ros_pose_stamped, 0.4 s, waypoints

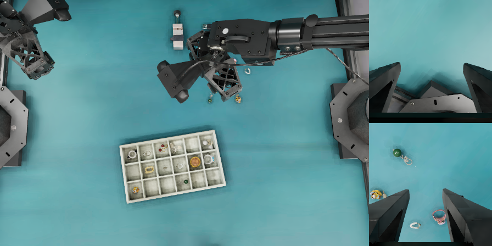R 101 -76 64, 0 -1 -100, 86 51 -1, 31. L 139 314 109, -1 1 -100, -81 -59 0, 63. Camera -152 -8 794, 20 0 -98, -2 -100 0
right_pose: {position: {x: 0.1012, y: -0.0762, z: 0.0645}, orientation: {x: -0.495, y: -0.869, z: 0.004, w: 0.000}}
right_gripper: {position: 0.0314}
left_pose: {position: {x: 0.1390, y: 0.3137, z: 0.1089}, orientation: {x: -0.890, y: 0.455, z: 0.006, w: 0.002}}
left_gripper: {position: 0.0633}

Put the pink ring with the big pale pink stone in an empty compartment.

right_pose: {position: {x: 0.1585, y: -0.1309, z: 0.0519}, orientation: {x: -0.430, y: -0.903, z: 0.014, w: -0.001}}
right_gripper: {position: 0.0323}
left_pose: {position: {x: 0.1392, y: 0.3136, z: 0.1090}, orientation: {x: -0.890, y: 0.455, z: 0.006, w: 0.001}}
left_gripper: {position: 0.0635}
